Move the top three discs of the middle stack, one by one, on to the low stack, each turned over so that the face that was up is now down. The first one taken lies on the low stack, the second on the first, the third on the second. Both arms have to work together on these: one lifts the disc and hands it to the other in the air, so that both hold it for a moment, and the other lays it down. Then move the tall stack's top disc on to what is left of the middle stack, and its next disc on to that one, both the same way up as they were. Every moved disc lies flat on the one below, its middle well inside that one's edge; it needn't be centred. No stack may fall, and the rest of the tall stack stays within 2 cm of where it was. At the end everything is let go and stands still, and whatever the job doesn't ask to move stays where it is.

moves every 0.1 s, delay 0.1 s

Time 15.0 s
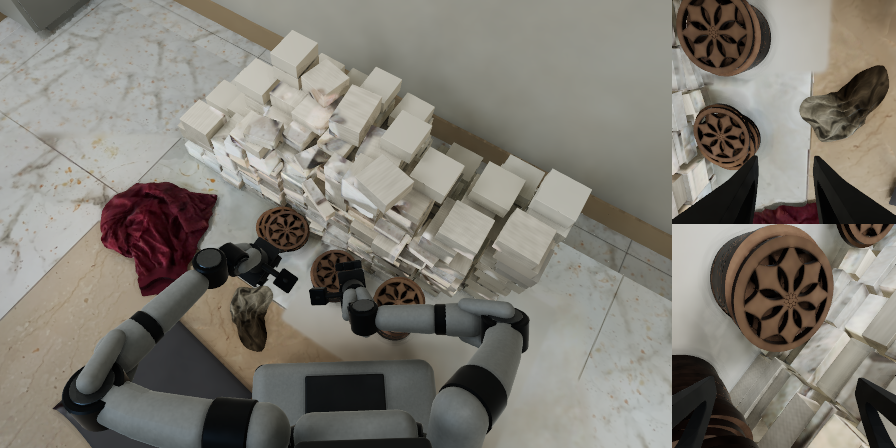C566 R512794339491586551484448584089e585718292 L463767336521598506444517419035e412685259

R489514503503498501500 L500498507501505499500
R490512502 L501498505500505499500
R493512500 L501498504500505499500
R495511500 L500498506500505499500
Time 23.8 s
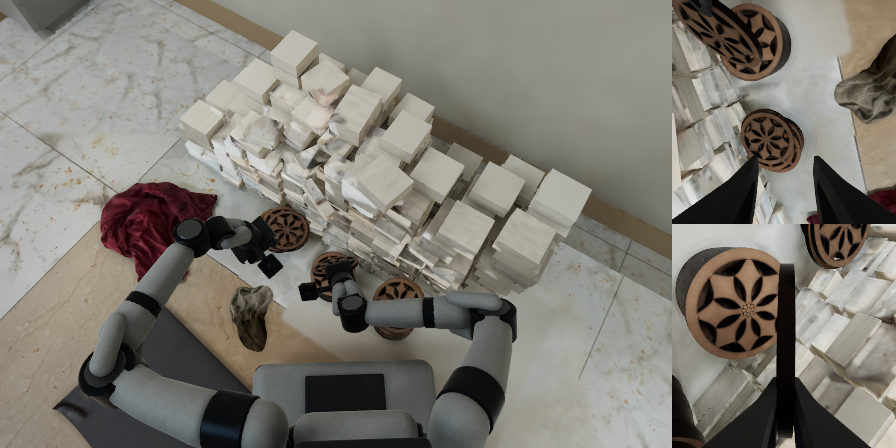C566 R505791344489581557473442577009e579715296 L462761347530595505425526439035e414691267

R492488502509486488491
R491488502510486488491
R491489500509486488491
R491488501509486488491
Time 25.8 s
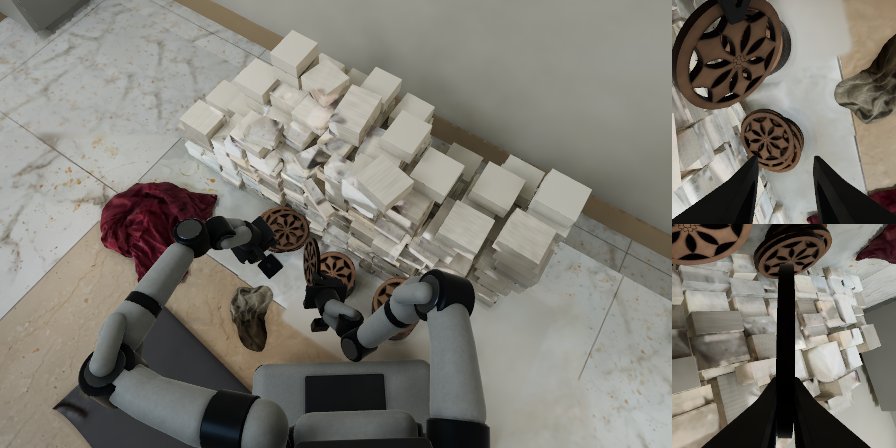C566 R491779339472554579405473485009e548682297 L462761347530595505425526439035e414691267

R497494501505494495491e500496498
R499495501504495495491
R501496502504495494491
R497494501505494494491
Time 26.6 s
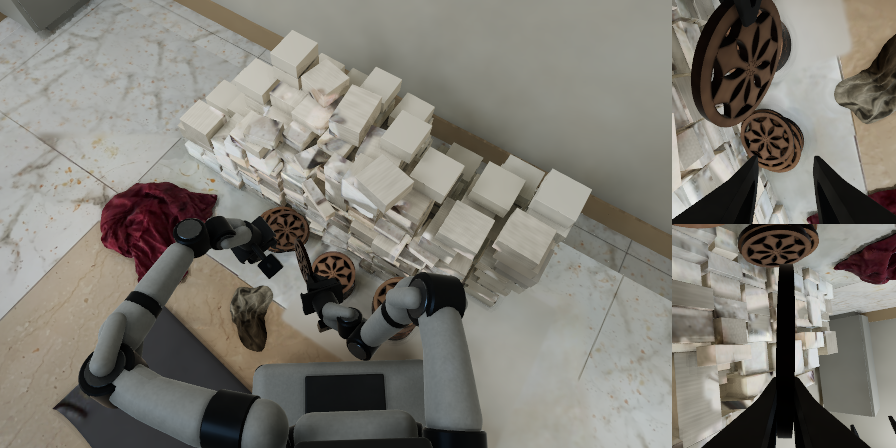C566 R487776338464550579407490464009e544679296 L462761347530595505425526439035e414691267

R498495501504495495491
R500495502504495495491
R501495503504497496491
R503495505504498496491
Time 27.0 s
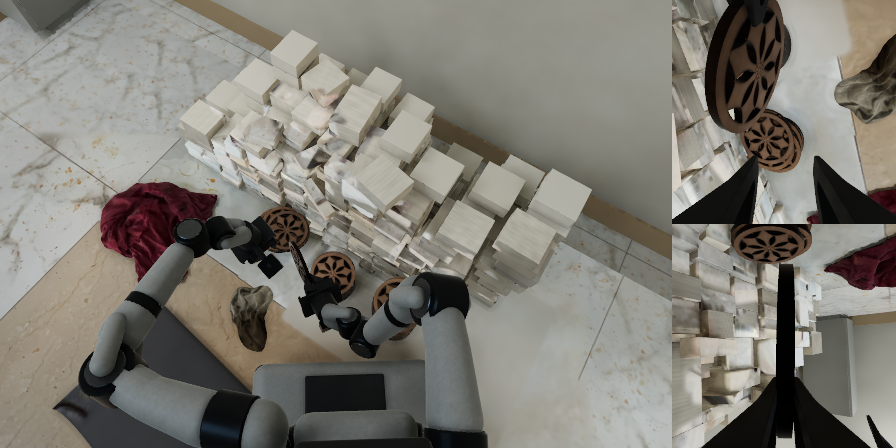C566 R485776337460548578410496456009e545678295 L462761347530595505425526439035e414691267

R502496504502499498491
R503496505e506499500
R503496504
R501496504
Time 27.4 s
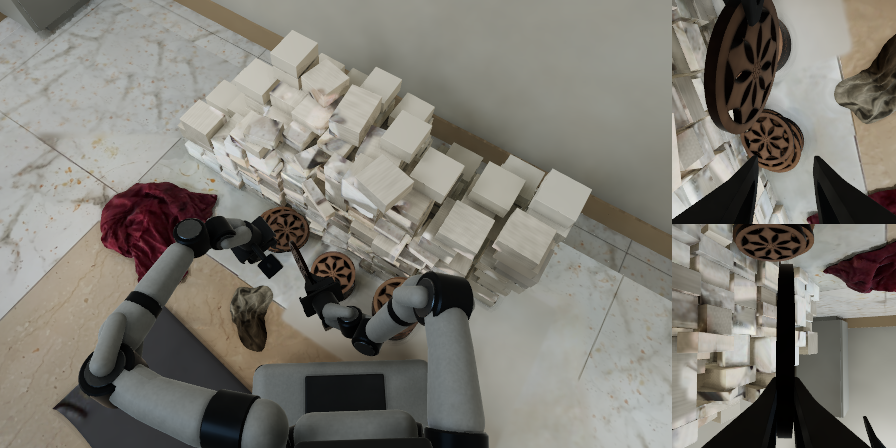C566 R486775337459548578411500454009e546678295 L462761347530595505425526439035e414691267

R499497502
R499496502
R500498502
R500498501
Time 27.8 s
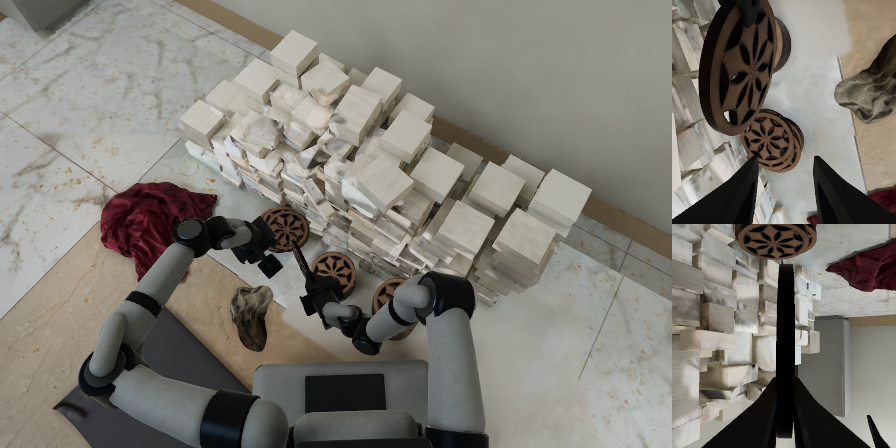C566 R486775338460548578411500454009e547677295 L462761347530595505425526439035e414691267

hold
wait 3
L505500502498502502500
L510500504495504503500
L516499505494506503500
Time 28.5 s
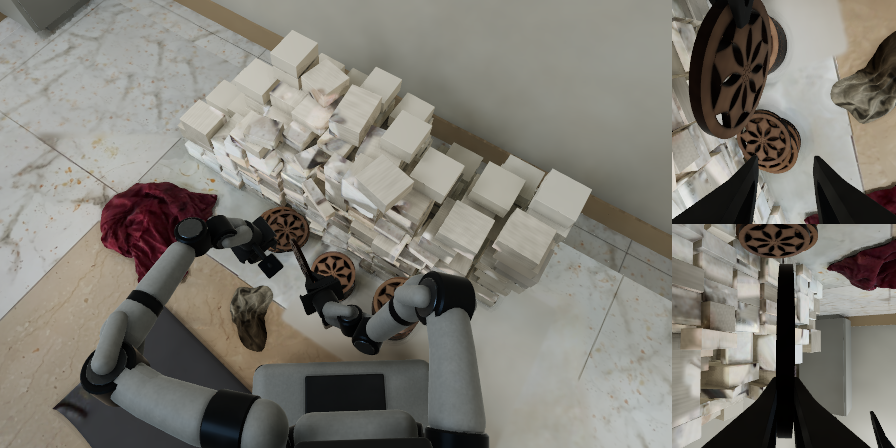C566 R486775338460548578411500455009e547678295 L462763347528596501424523439035e415691268

Re515506503 L518496506494506502500
Re519508503 L517496506495506502500
R503503500 L517495507495505503500
R503503500 L515495506496504502500
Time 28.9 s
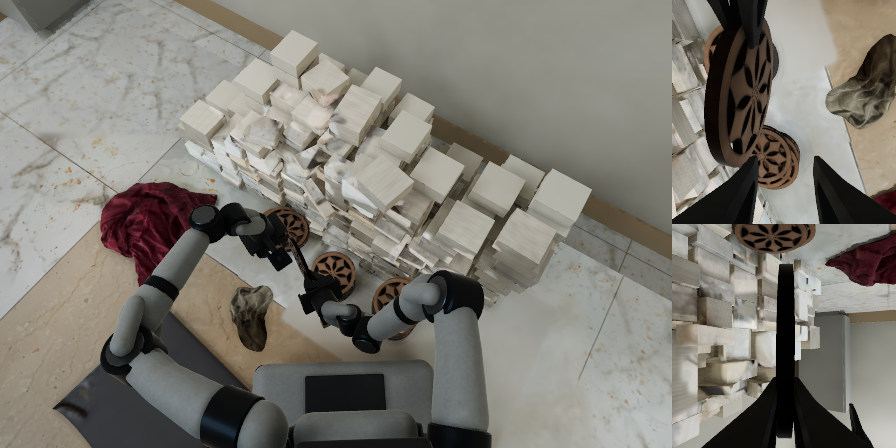C566 R486774338460547579411499455009e551679296 L467763348523597490419514443035e419695276

R500501499 L515496505496505502500
Re520510502 L514497505495505502500
Re524512502 L517497506494506502500
R503500502 L519497506494506502500e527495520
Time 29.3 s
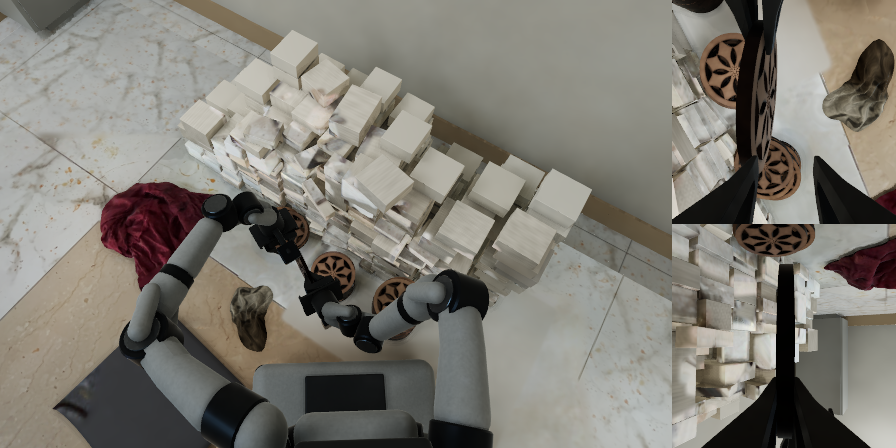C566 R486774338459547578411500454009e553680296 L472763350518597481415506448035e425698282

L516498504496505502500e524489516
R498498500 L513500503498504502500
R498499500e520511501 L513502503498504501500
R498499500e523513501 L509506501497503501500
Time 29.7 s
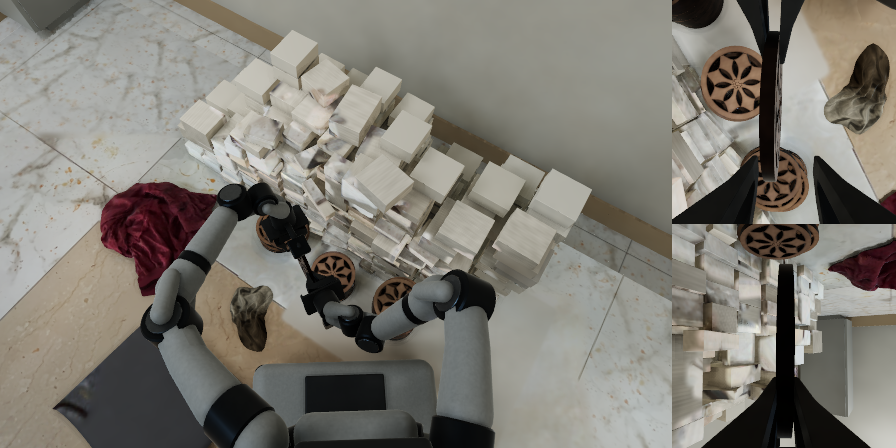C566 R486774338460547578411500454009e557682297 L477764352514596475412501453035e432697288

R503501501 L507509499e512494505
R505502501 L504513496e509491502
L503509498
Re517511500 L505500502
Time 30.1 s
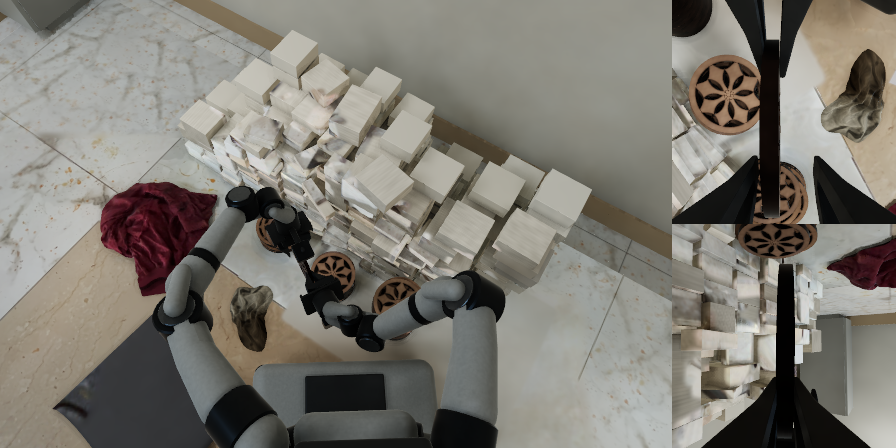C566 R486775338460548578411499455009e561684297 L478770350512595470411497455035e436697291

Re520514500 L503502501
L502502500e504494500
R502502500 L501502500e504494501
L502498503501499500465
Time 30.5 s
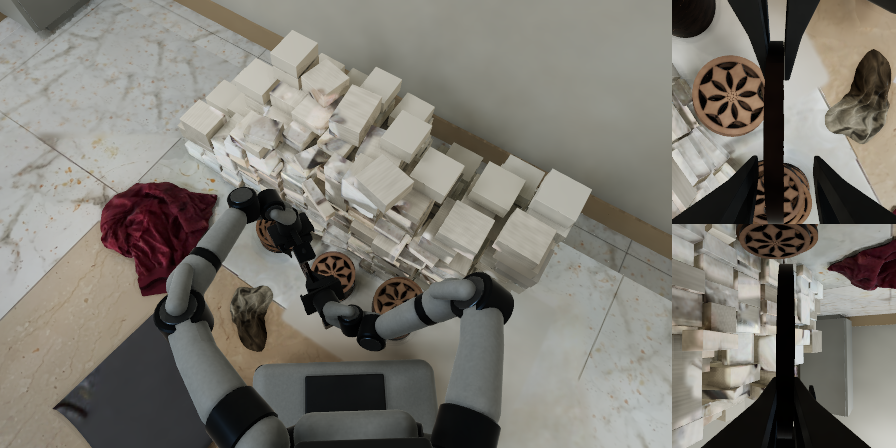C566 R487775338460548578411499455009e565686297 L479771349512595471411498455035e437696291

L504494504502499499465
L503496503501499499479
L502497502501500499492
L502498501501500499492
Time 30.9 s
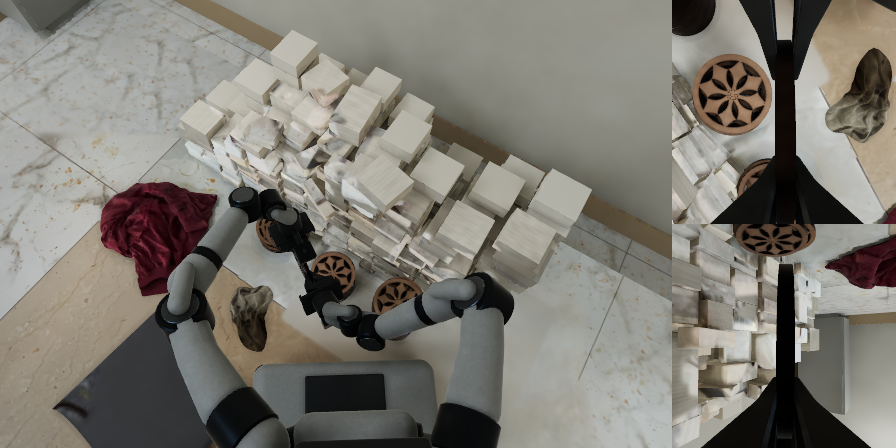C566 R486774338459547578411499454009e565687297 L480771350512595472411498455009e438695291

L501498501500500499492
L500498501
L501498500
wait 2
R500500499500500499540
R501500498500500499540
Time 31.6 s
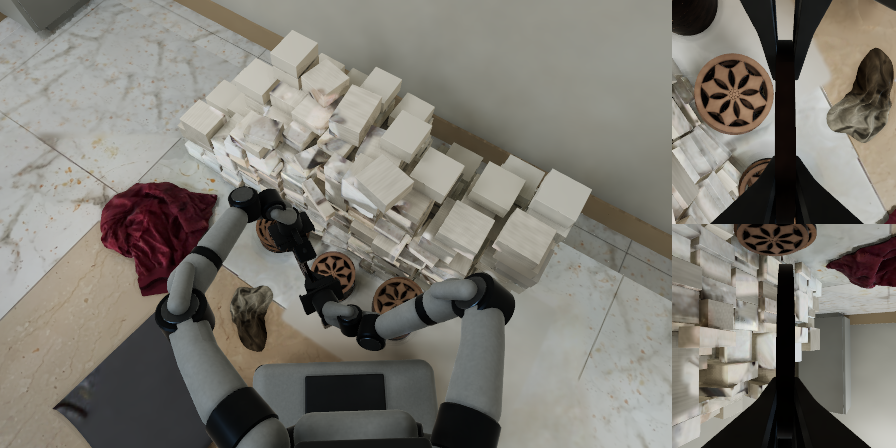C566 R486774338460547578411500455013e566687297 L480771350513595472411499455009e438695291

R502496494500500500540
R503493490500500501540e514501496 L498503499
R505492488500500501540e518502495 L498504500501499501492e504494500
R507492489500502502526 L497505501502499500492e504493499
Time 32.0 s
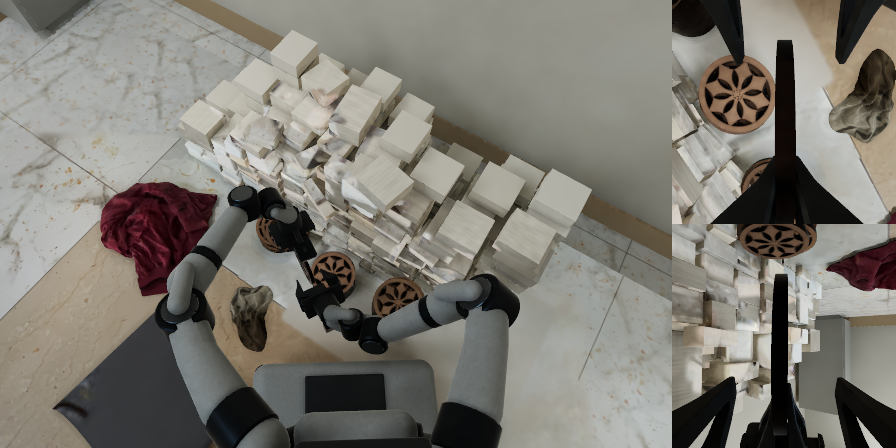C566 R488773335460548578411500455072e568687296 L480770350514595472411499455009e438695291

R505492488500501502510 L500502503503498498492
R502493492 L502499504502498498492
R504499497498504503500e513510497 L498506505504496498492
R505502500497508506500e516519498 L495511508507494497492
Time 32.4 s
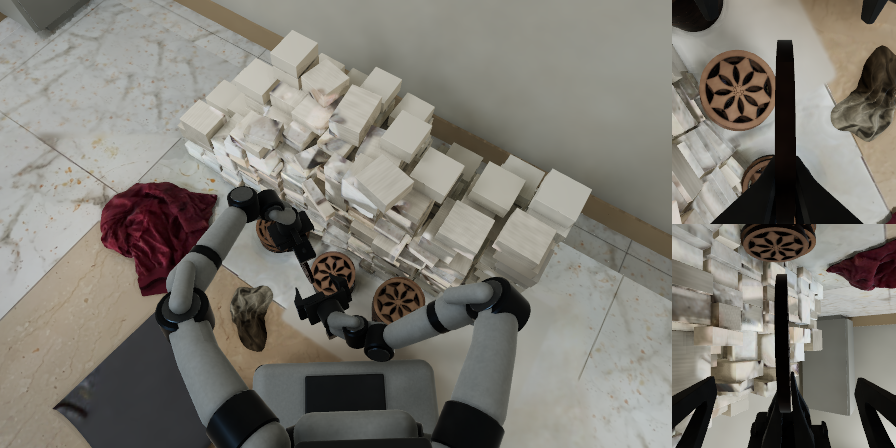C566 R490772332462548579410498457089e572688295 L480771351516596475412503453009e438693291

R502504498496506506500 L493511505506495498492
R503506499496507507500 L493511505506494497492
R502504503495509510500 L495513507507493496492
R502506502495510509500 L494513507507493496492
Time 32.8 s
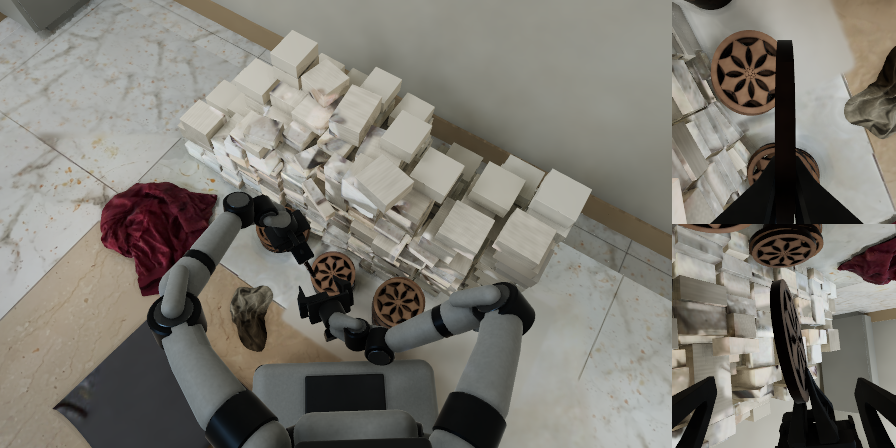C566 R492774332466550580406488467089e577694295 L479773354522597486416511447009e435692288

R504508503495510508500e510522498 L492514506507493496492
R504508504495510509500e510524497 L493515506507493496492
R505507504495510509500 L493514506507494497492
R506508502495510508500 L493514506507494497492
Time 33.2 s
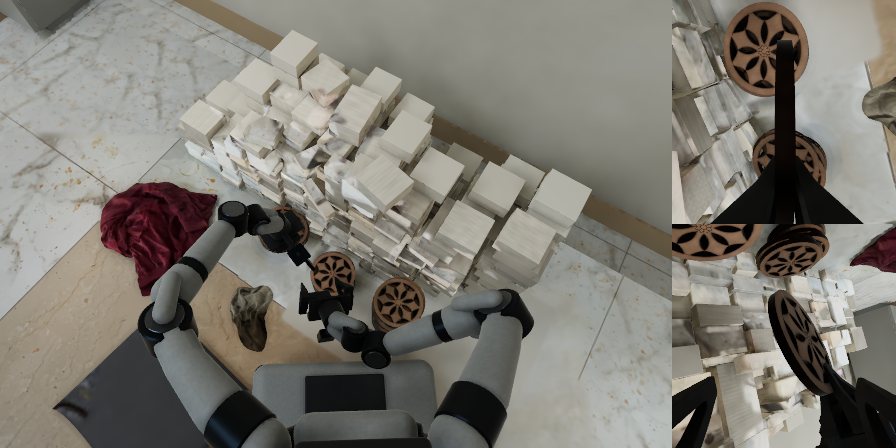C566 R493778332471554579405476482089e580702294 L476777358528596498422521441009e432693286

R504507505495511509500 L494514507508493496492
R505507505495510508500 L494514506507493496492
R505508504495510508500 L493515505507493496492
R505507505495511509500 L493515506508493496492
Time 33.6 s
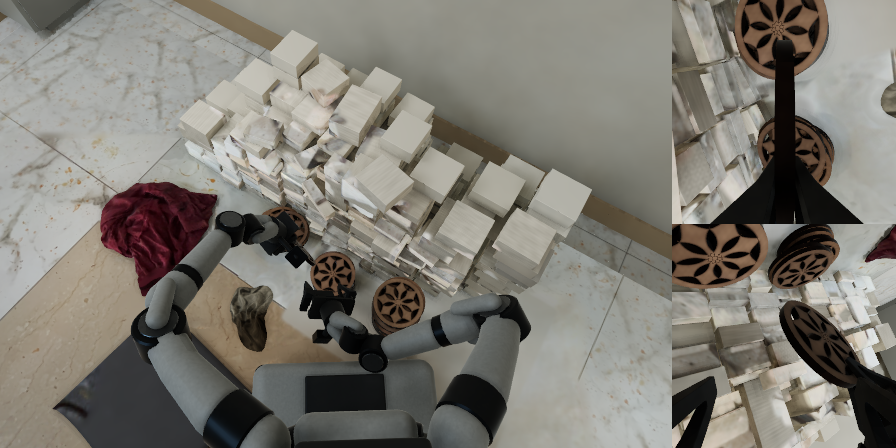C566 R495782333476557578406465497089e581709294 L474781361532594511429532437009e429694284

R505507504495510508500 L493514505507494496492
R506508504495510508500 L494514505506494496492
R506508505495511509500 L494514507508493496492
R504507505496510509500 L495514505507494497492
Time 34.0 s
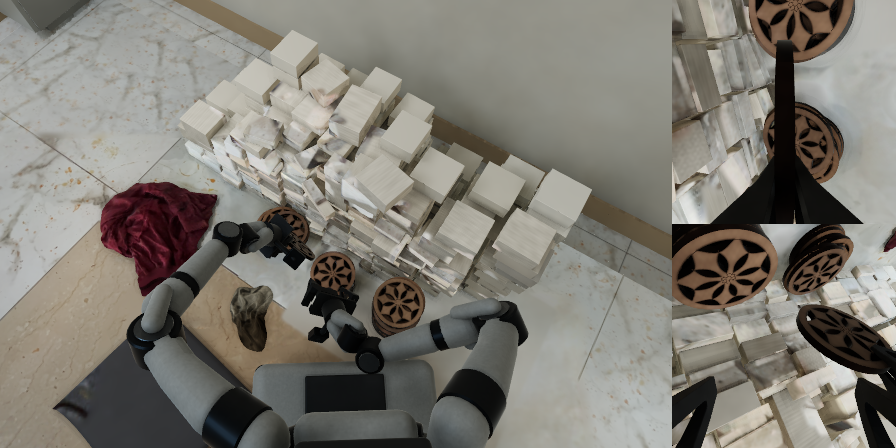C566 R498785334481562576411456514089e582715293 L472785364535590524437542435009e427696282

R503507504496510509500 L494515504507494497492
R504507504495511509500 L494514506508493496492
R504507504496510509500 L494513505507494496492
R505507504496510509500 L493515504507494496492
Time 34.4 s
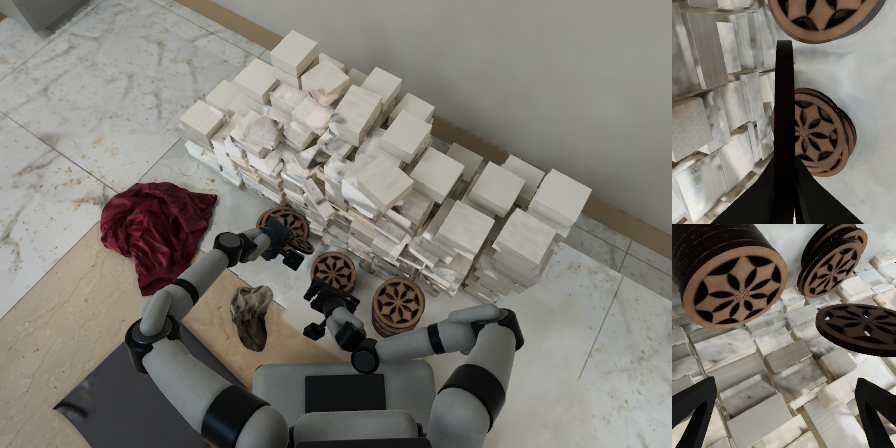C566 R499789335485566573420449531089e583721291 L470789367537585537445552434009e425699281

R505508504495511509500 L494514506508494496492
R504506504496509508500 L495513504507494496492
R503506504496509509500 L495513504507494496492
R504507504495511510500 L494513506508494496492
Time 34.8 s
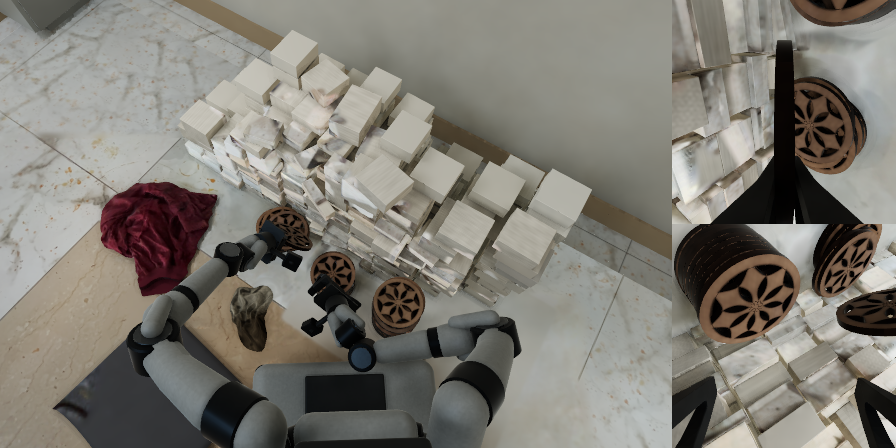C566 R502793336488571570430444545089e584727288 L468793370537579548454561436009e424703280

R503505503496510509500 L494514505507494497492
R503506502496510509500 L494513506508494496492
R504506503495511509500 L493511509509493496492
R504505504496510508500 L495512507508494496492
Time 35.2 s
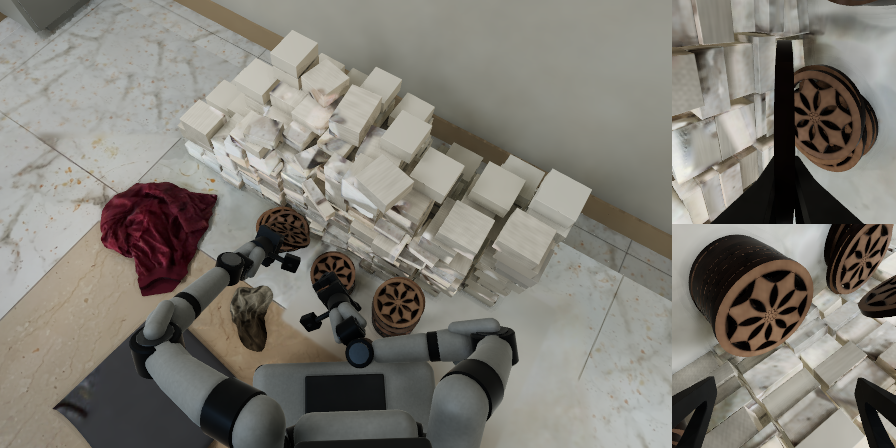C566 R504797336490575565444442559089e585733285 L465797372537572559463570439009e424708279

R503506503496510509500 L496513506508494496492
R503508503495511510500 L495512508508493496492
R504508504496510508500 L495512507507494497492
R502508503497507506500 L498509504506496498492
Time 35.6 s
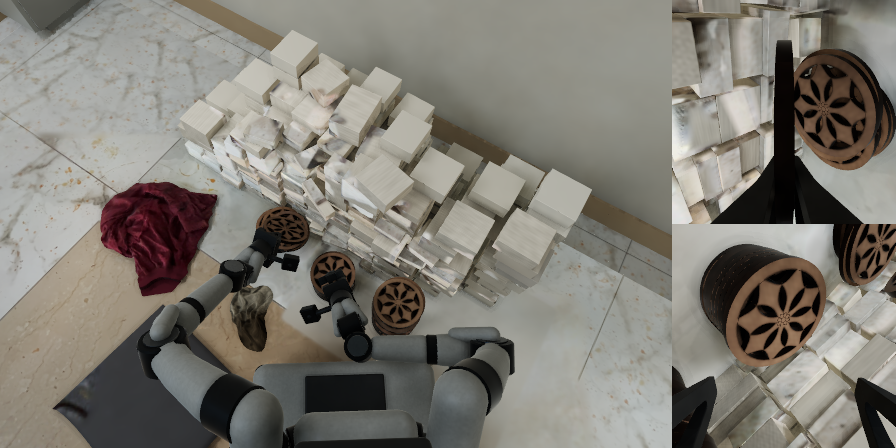C566 R505801337490579560460442571089e585739282 L463801375534563569472577443009e425714280

R501508504499505505500 L499507503505497498492
R501507505500505504500 L499505503504498498492
R501508504499504503500 L497504503504498499492e498513495
R502508505499504502500 L498504502504498499492e497513494
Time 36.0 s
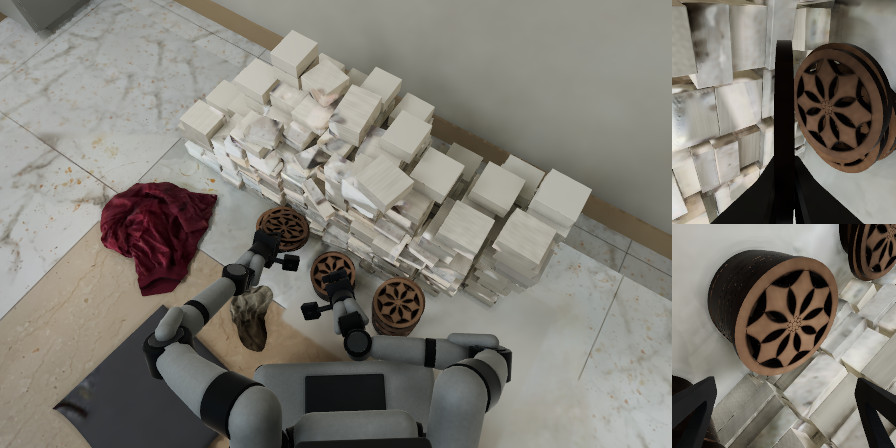C566 R506805338490581557469443576089e585743279 L462803377533559574476581446009e425718280

R500504506500503503500 L499506499502498499492
R498504505500502503500 L498508497501498500492
R499503504501502502500 L498503501503498499492
R500503505501503502500 L498501503504499499492
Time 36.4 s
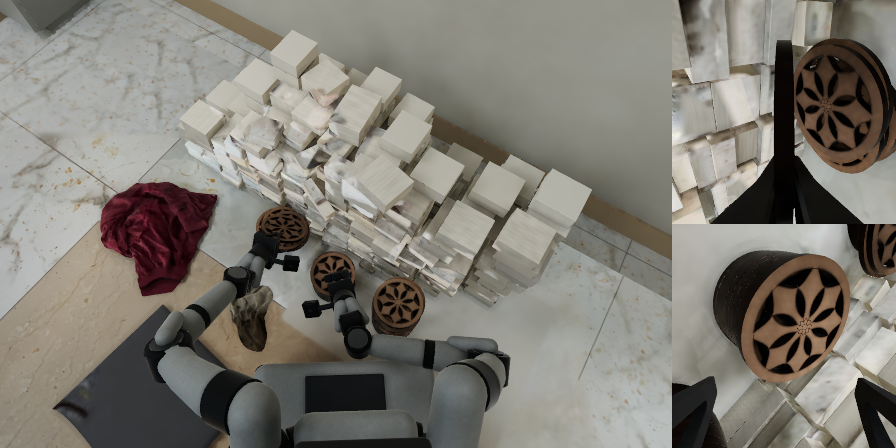C566 R507808338489582556473444578089e584746277 L461804377531557576479582447009e425722279

R499502505501503502500 L499502501
R500501506501502502500 L500504500502499500492e497512494
R500501505500502502500 L500503500e496513493
R500502505 L501506497501499499492
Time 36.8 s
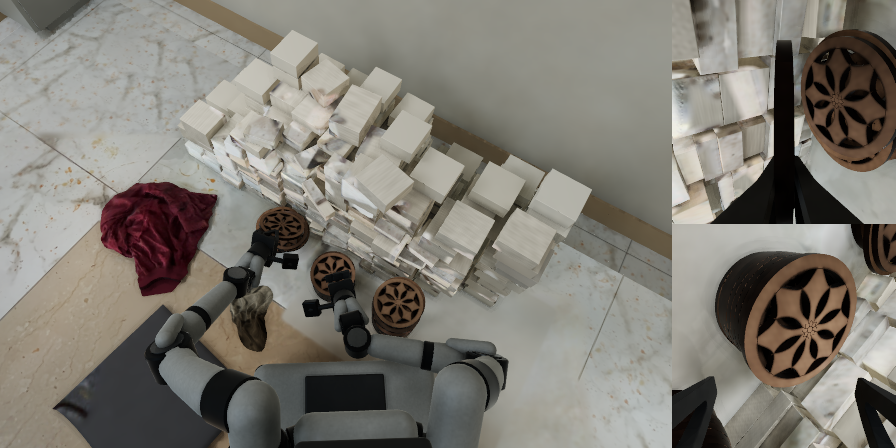C566 R507810339489583555476444580089e584748276 L461803379531553579480585451009e425724278

R500502505501502501500 L498509496
R499503504501502502500 L497505499501499500492
R499501505501502502500 L498501502503499500492
R500502505500502502500 L498500502503499500492
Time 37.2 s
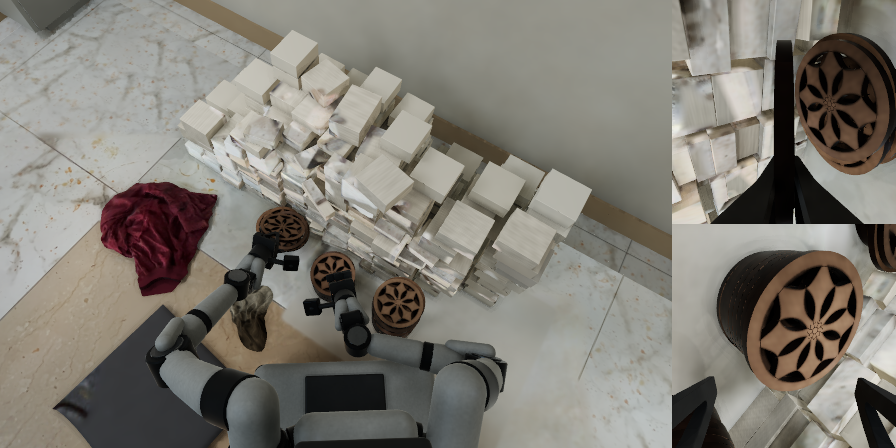C566 R507812339489583554479445581089e583749275 L461805378530553579482585450009e425726277

R499502505 L499503501502499500492e498512494
R499501506501502501500 L499503500502499500492e498513493
R499500504 L501506497
R499497505 L500507496
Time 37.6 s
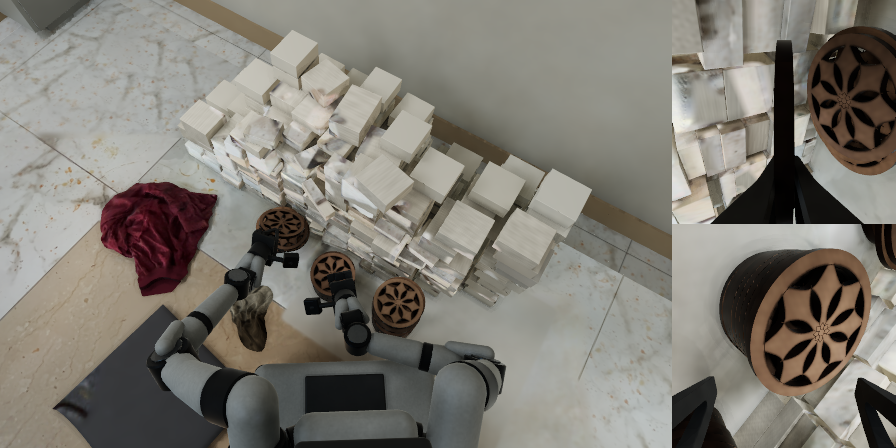C566 R508814339489584553481446582089e583750274 L460805380530550581483586453009e425729276

R500496505 L499503498
R500496505
R500496505 L499502499
R499496505 L499501500
